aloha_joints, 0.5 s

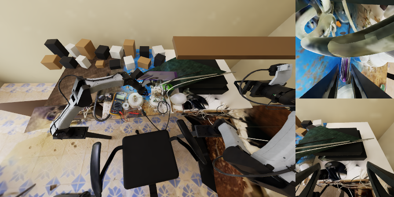R joints -42 39 65 -67 -35 -26, 189 -533 316, 84 1 -54, 1 -100 0, 98. L joints -53 149 126 -40 24 1, 302 -34 27, -7 -59 -80, -85 -38 36, 27. Camera -68 -34 657, 45 -2 -89, -1 -100 1
[-0.934, 2.594, 2.207, -0.695, 0.419, 0.011, 0.28, -0.734, 0.680, 1.142, -1.174, -0.605, -0.462, 1.00]

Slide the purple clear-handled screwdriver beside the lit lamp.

[-0.939, 2.607, 2.210, -0.704, 0.423, 0.013, 0.28, -0.734, 0.680, 1.142, -1.174, -0.605, -0.462, 1.00]
